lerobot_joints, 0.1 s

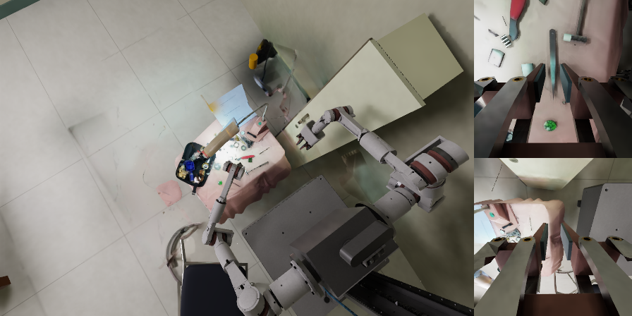R joints 59 113 80 100 37 56 70, 409 -194 283, 1 9 -100, -100 0 -1, 19. L joints -126 -88 142 -92 -37 102 30, 517 107 28, 0 -18 -98, -100 0 0, 22. Camera 305 258 1436, 19 -14 -97, -57 -82 0
{"right_j1.pos": 59.5, "right_j2.pos": 112.7, "right_j3.pos": 79.7, "right_j4.pos": 100.0, "right_j5.pos": 36.6, "right_j6.pos": 56.4, "right_j7.pos": 70.1, "right_grip.pos": 24, "left_j1.pos": -126.1, "left_j2.pos": -87.6, "left_j3.pos": 142.3, "left_j4.pos": -91.8, "left_j5.pos": -37.1, "left_j6.pos": 102.3, "left_j7.pos": 30.3, "left_grip.pos": 28}

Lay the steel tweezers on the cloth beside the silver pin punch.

{"right_j1.pos": 59.5, "right_j2.pos": 112.7, "right_j3.pos": 79.7, "right_j4.pos": 100.0, "right_j5.pos": 36.6, "right_j6.pos": 56.5, "right_j7.pos": 70.1, "right_grip.pos": 26, "left_j1.pos": -125.4, "left_j2.pos": -87.4, "left_j3.pos": 142.3, "left_j4.pos": -92.4, "left_j5.pos": -36.5, "left_j6.pos": 101.8, "left_j7.pos": 29.9, "left_grip.pos": 26}
